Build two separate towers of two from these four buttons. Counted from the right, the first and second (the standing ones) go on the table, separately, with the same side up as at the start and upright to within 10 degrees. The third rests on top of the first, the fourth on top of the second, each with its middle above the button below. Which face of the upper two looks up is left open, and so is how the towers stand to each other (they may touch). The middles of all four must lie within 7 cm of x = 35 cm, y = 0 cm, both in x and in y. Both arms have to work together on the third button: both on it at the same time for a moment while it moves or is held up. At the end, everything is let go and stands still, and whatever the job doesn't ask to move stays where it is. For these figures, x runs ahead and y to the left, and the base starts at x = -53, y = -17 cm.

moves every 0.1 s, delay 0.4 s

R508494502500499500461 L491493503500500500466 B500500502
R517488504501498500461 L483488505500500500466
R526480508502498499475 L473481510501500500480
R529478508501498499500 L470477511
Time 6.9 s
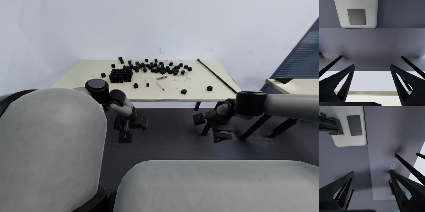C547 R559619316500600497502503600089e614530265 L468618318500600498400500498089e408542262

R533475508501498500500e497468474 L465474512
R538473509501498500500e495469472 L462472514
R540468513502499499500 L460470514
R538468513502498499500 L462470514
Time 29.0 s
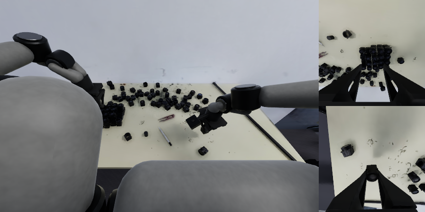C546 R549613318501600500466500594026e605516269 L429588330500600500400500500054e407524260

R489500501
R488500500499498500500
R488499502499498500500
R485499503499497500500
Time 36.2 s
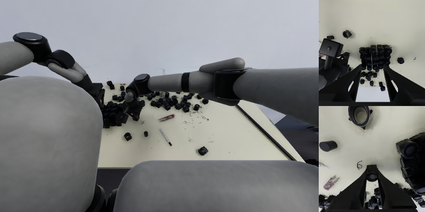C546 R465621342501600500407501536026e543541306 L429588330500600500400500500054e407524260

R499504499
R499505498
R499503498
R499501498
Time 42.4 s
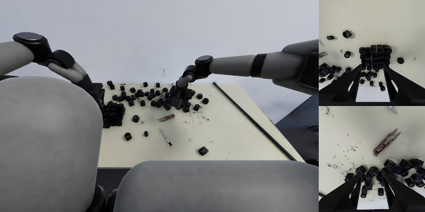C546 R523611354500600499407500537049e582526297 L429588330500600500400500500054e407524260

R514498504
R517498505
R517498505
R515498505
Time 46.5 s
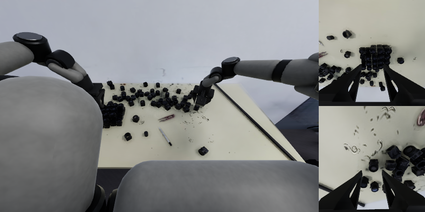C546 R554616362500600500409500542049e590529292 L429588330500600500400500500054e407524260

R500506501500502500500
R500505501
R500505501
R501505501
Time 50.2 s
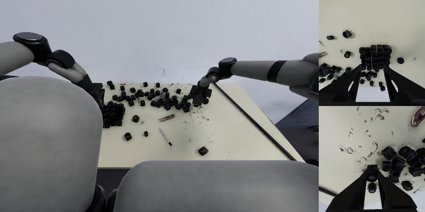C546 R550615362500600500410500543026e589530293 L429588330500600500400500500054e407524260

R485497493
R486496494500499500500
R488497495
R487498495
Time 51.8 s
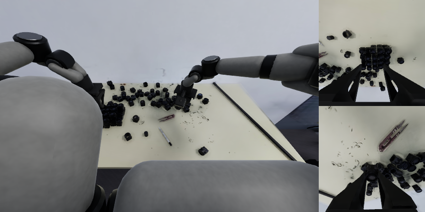C546 R528611355500600501409499542026e586526295 L429588330500600500400500500054e407524260

R487500496
R485500497
R483500496499499500500
R483500497
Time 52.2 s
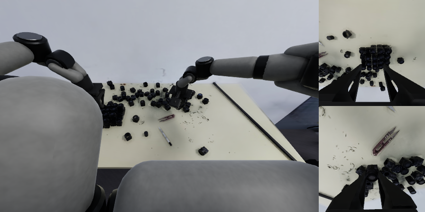C546 R522611354499600501409499541026e583527296 L429588330500600500400500500054e407524260

R484501498
R491502499
R491502499
R489502500
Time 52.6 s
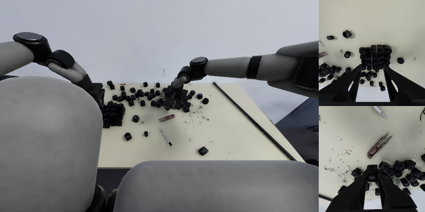C546 R516611353500600501408499540026e581528298 L429588330500600500400500500054e407524260

R485501499499499500500
R484501499
R487501499
R487501499
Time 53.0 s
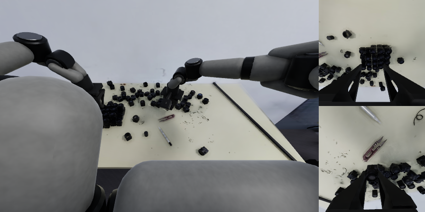C546 R512612353500600501408500540026e578529299 L429588330500600500400500500054e407524260

R487501500
R486501500
R485501499
R490501500
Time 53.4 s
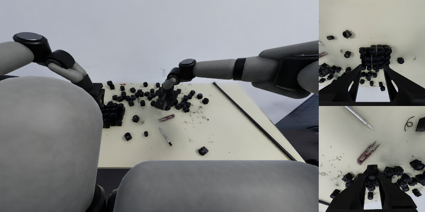C546 R506612352499600500408499538026e574530301 L429588330500600500400500500054e407524260

R490501501
R489501501500500499500
R486501501
R485501500
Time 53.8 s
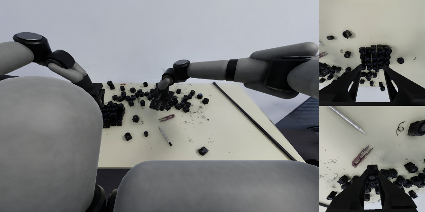C546 R500612352499600499408499538026e570532303 L429588330500600500400500500054e407524260

R486501500
R487501500
R486501500500499499500e490508503
R489501500e493507502
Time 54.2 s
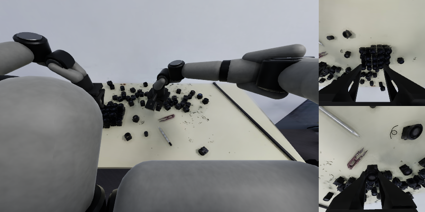C546 R495613352499600499407499538026e567533304 L429588330500600500400500500054e407524260

R489502499
R488503500
R486502501
R490501500
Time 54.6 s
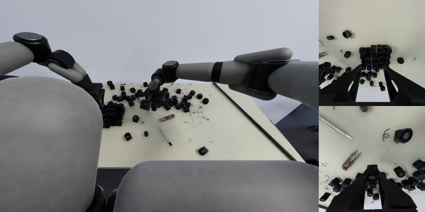C546 R489613353499600500407500537026e562535305 L429588330500600500400500500054e407524260

R491502500500500500500
R491504501
R489504500500500500500
R492501499
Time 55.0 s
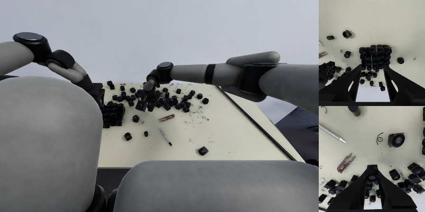C546 R484614352500600499407500536026e558537306 L429588330500600500400500500054e407524260

R494503500
R495505501
R493506500500499499500
R493504500
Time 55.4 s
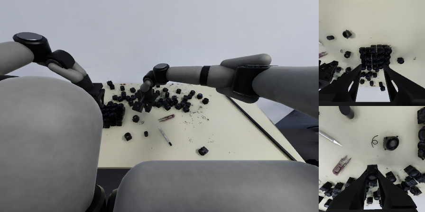C546 R481616352499600499407500536026e555539306 L429588330500600500400500500054e407524260

R495504500
R497505499
R497506499
R497506499
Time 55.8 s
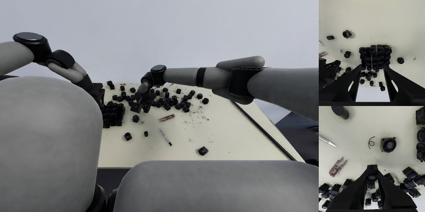C546 R479617353500600500407500536026e553540306 L429588330500600500400500500054e407524260

R497504499
R498504499
R500504500
R500505500
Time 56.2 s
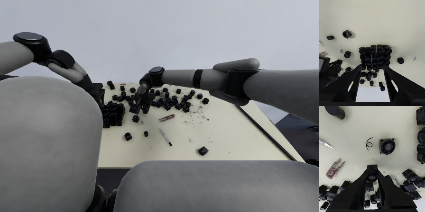C546 R477619353500600499407501536026e551541306 L429588330500600500400500500054e407524260

R500505500
R499505499
R499505499
R499505499
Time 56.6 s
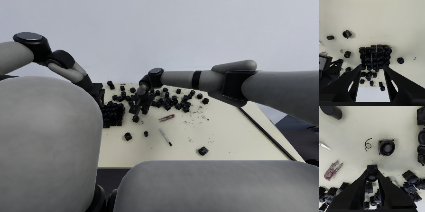C546 R477621353500600499407500536026e550542306 L429588330500600500400500500054e407524260

R500506499
R500506499
R500505499
R500502499
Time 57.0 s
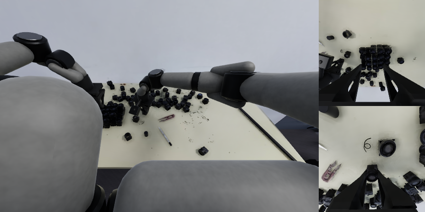C546 R477622353500600500407500537026e550543306 L429588330500600500400500500054e407524260

hold
hold
hold
R499500499500499500518
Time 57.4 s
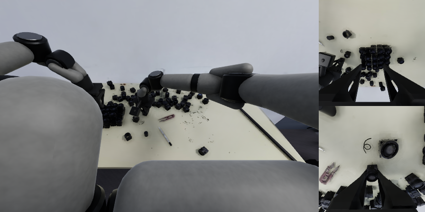C546 R477624353500600499407500537026e549544306 L429588330500600500400500500054e407524260

R499500500500499500518
R500500500500499500511
hold
hold
hold
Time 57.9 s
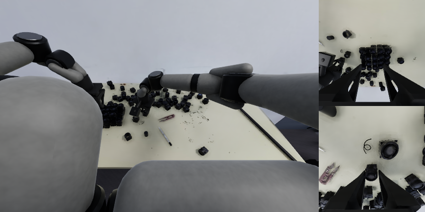C546 R476624353500600499407500536037e549544306 L429588330500600500400500500054e407524260

hold
R500487500
R501473499
R512463491500503500507
R524461484501506500507
R527477488501506499500
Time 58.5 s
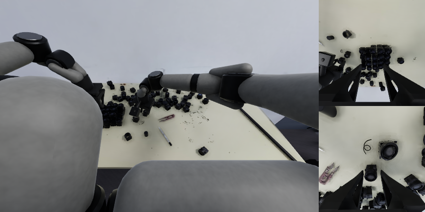C546 R476624353500600499406500535043e550543306 L429588330500600500400500500054e407524260

R523494493500505499500
R517501493499504499500
R512499489
R511496491500503501500
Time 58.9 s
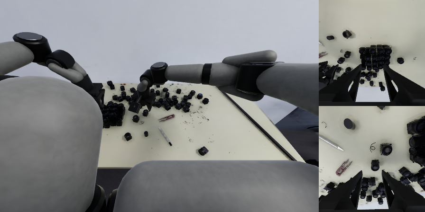C546 R480611348499600501407498537048e558536306 L429588330500600500400500500054e407524260

R512497492500503501500
R513499493500503500500
R512498493500504500500
R511498491499503500500
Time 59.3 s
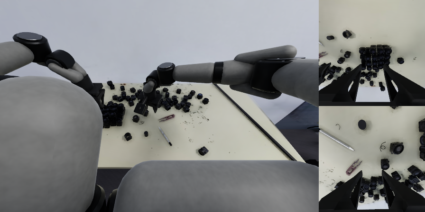C546 R486610344500600500408500540048e565533304 L429588330500600500400500500054e407524260

R512498491499503500500
R513499491500504500500
R512499491500503500500
R512498491500503500500
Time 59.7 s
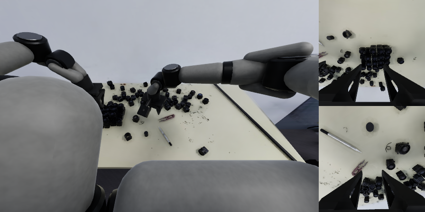C546 R491610341500600501410499543048e570531303 L429588330500600500400500500054e407524260

R509498494
R509498494500503500500
R510498492499503500500
R512499490499503500500
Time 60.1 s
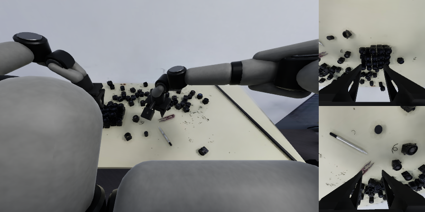C546 R496610337500600501411500545048e574530301 L429588330500600500400500500054e407524260

R513499491500504500500
R513499491500504500500
R512498492500503500500
R512498492500503500500
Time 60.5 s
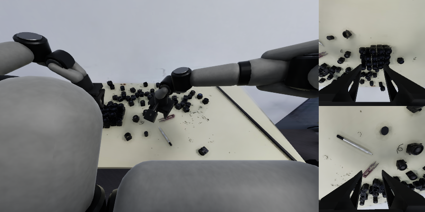C546 R499610334500600500412500547049e578528299 L429588330500600500400500500054e407524260

R512498491499504500500
R512498491499504500500
R512499491500503500500
R512499490500503500500
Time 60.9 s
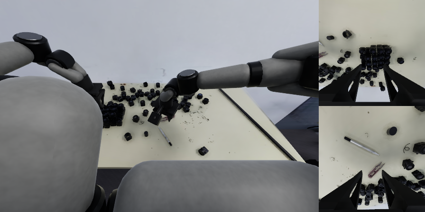C546 R504610331500600501414500550049e582526296 L429588330500600500400500500054e407524260

R510498493500503500500
R510498494500504500500
R511498492500504500500
R512499490499504500500
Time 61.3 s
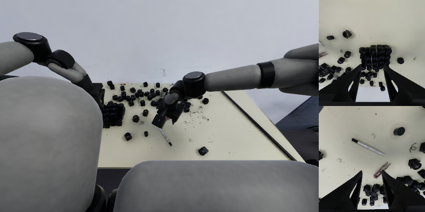C546 R509610327500600500415500553049e585524293 L429588330500600500400500500054e407524260

R512498491500504500500
R513498491500504500500
R512498491500503500500
R513498492500504500500
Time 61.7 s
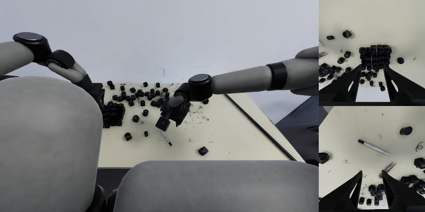C546 R513610324500600500417500556049e589522291 L429588330500600500400500500054e407524260

R512499491500504500500
R512499491500504500500
R510498493500504500500
R511498493500504500500
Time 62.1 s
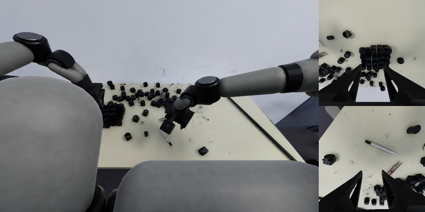C546 R517610320500600501419500559049e592520287 L429588330500600500400500500054e407524260

R511498492500504500500
R513499491500504500500
R512498492500504500500
R509498495500504500500
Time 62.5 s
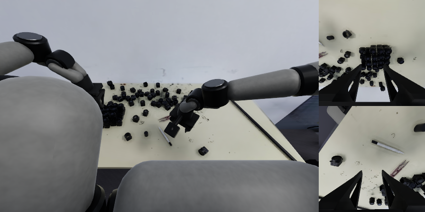C546 R522610317500600501421500562049e595519283 L429588330500600500400500500054e407524260

R508498495500504500500
R510498492500504500500
R512499490500504500500e502488488
R511498493500504500500e501487490
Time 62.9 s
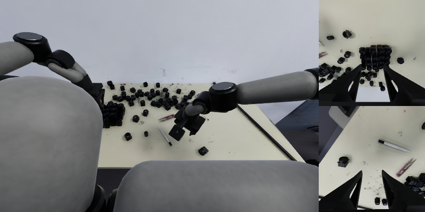C546 R526610313500600500424500565049e598517279 L429588330500600500400500500054e407524260

R510497495501505500500
R511497493501505500500
R512498490500505500500
R509498494500504500500
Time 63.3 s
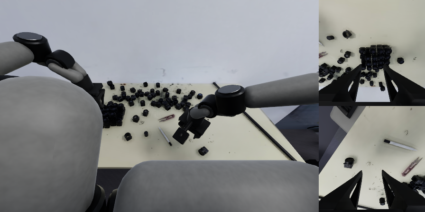C546 R530611309500600500427500568049e600514275 L429588330500600500400500500054e407524260

R509498495500504499500
R510499493500505500500e499489490
R511499492500505500500e499487488
R511497494501505499500
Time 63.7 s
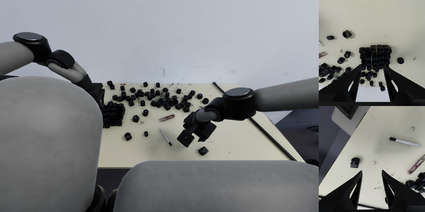C546 R534610307500600500430500572049e601512271 L429588330500600500400500500054e407524260

R511498495501506500500
R510499493500505500500
R509500493500505500500
R507500495501505500500
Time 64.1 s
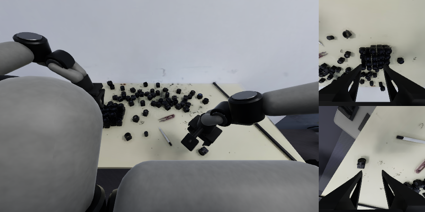C546 R538610303500600500434500575049e602509267 L429588330500600500400500500054e407524260

R507501494500505500500e497491494
R506500497500504500500e495490496
R505499500501503499500
R504500500501503499500
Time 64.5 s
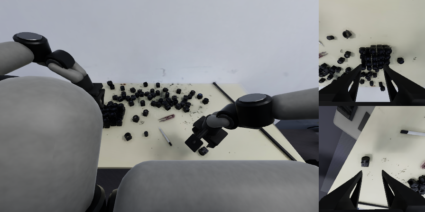C546 R542611301500600500439500579049e603507263 L429588330500600500400500500054e407524260

R504502497500504500500
R504502497500504500500
R503501497500503500500
R502502497
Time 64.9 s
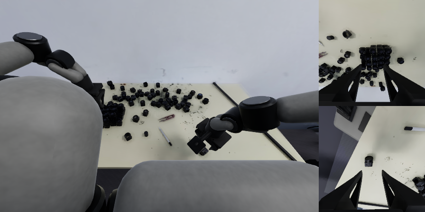C546 R544611299500600501443500582049e602505261 L429588330500600500400500500054e407524260

R501504497
R501505498e496498504
R502505498e496498505
R502503501
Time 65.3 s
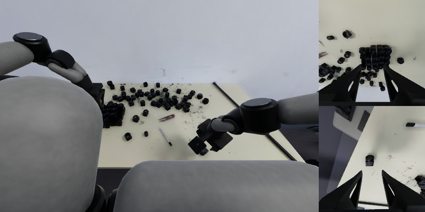C546 R545612299500600502445499583049e602505261 L429588330500600500400500500054e407524260

R501503501
R501504500
R502505500
R503506499
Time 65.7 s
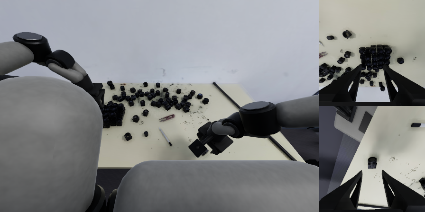C546 R546614297500600500446500584049e602505261 L429588330500600500400500500054e407524260

R503504500
R502502500
hold
hold
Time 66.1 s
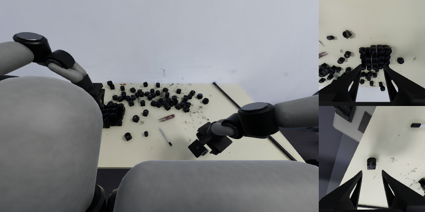C546 R545615297499600501445499584049e602506262 L429588330500600500400500500054e407524260

hold
R500504500
R499507500499502500500
R498508499
R499506499
R499505500
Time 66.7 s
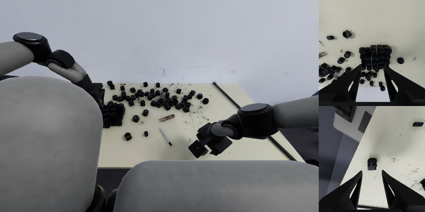C546 R546616297500600501446499584049e602506263 L429588330500600500400500500054e407524260

R500505501
R500506501500502499500
R500505500
R499503500
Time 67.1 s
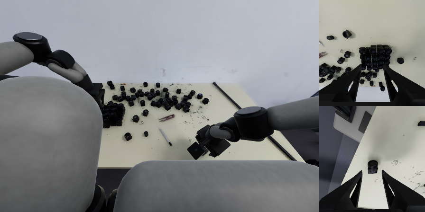C546 R545619297500600500447500584049e601508266 L429588330500600500400500500054e407524260

R500502501
R501504501
R500504501
R500504500
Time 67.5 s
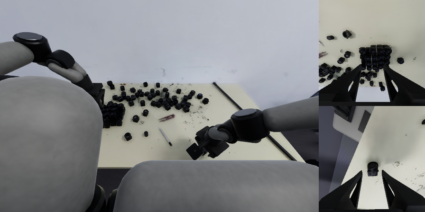C546 R545621297501600500447500585049e601510268 L429588330500600500400500500054e407524260

R500504500
R501505501
R500505501
R500505500
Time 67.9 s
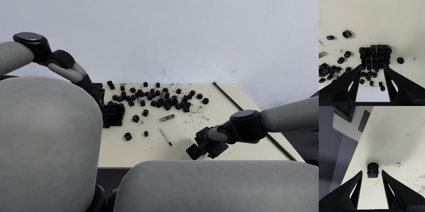C546 R546623297500600500448501585049e601511269 L429588330500600500400500500054e407524260

R500505500
R501503501
R501501501500500500495
R500500501500500500495
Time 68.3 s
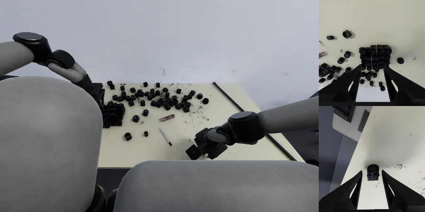C546 R545625296500600499448501585049e601512270 L429588330500600500400500500054e407524260

R500500501500500500493
R500500500500500500493
R500500500500500500493
R499500500500500500493
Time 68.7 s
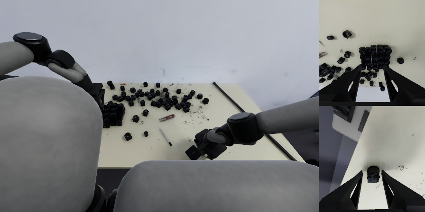C546 R546626296500600499448501586046e601513271 L429588330500600500400500500054e407524260

R499500500500500500493
R500500500500500500493
R501500500500500500493
R500500500500500500493
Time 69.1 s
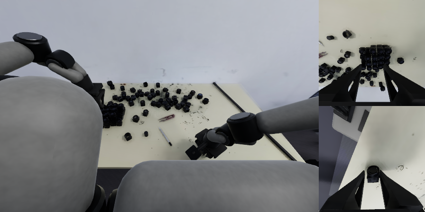C546 R546626296500600499448501586035e601513271 L429588330500600500400500500054e407524260

R500499501501500500493
R500499501500500500495
R500499500500500500495
R500500500500500500507
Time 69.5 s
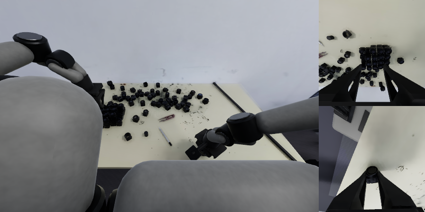C546 R545626296500600499448501585026e601513271 L429588330500600500400500500054e407524260

hold
hold
hold
R500494500 L507500500501500497500
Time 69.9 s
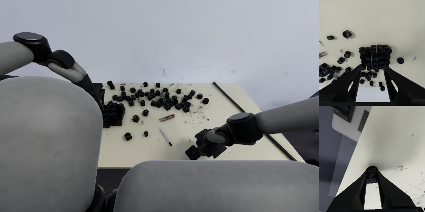C546 R545626297500600499448501585025e601513271 L429588330500600500400500500054e407524260

R500488500 L513500500501500494500
R500484500 L515501500500500493500
R498484499 L514503499499499493500
R498488499 L511501500500499494500
R497488499499501504500 L512500500500500493500
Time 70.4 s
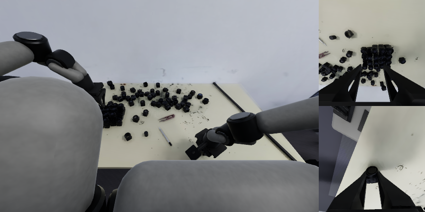C546 R546625297501600500448501586025e601512271 L431587330504600501400504501054e407524259

R496486499497502508500 L514501500500500493500
R497484500497503509500 L516502499500500492500
R499485501498503508500 L516501499500500492500
R499489500498502505500 L509502499500500495500
